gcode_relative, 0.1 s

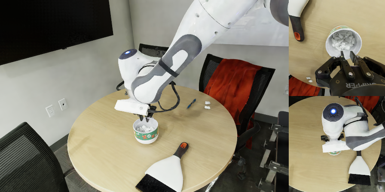R 709 83 111, 5 -21 -98, 98 20 1, 26. Camera 311 581 587, 53 -69 -48, -82 -57 -10

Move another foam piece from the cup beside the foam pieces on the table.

G91 G1 X-0.2 Y0.1 Z-7.1 A0.0 B0.0 C0.0 S26.9
